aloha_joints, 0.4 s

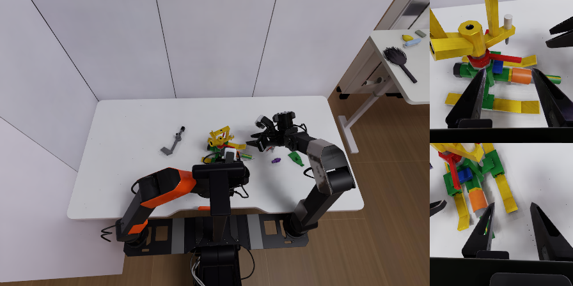R joints 11 97 -53 5 36 -21, 332 -161 86, 37 67 -64, 76 -62 -20, 44. L joints -75 119 -68 -17 59 -30, 267 -66 98, 91 -17 -37, -18 -98 0, 59. Camera -144 24 921, 49 -3 -87, -5 -100 1
[-1.312, 2.076, -1.179, -0.301, 1.030, -0.530, 0.63, 0.199, 1.686, -0.926, 0.091, 0.620, -0.370, 0.48]

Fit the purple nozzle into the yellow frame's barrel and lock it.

[-1.312, 2.076, -1.179, -0.301, 1.030, -0.530, 0.65, 0.169, 1.669, -1.081, 0.533, 0.337, -0.260, 0.62]
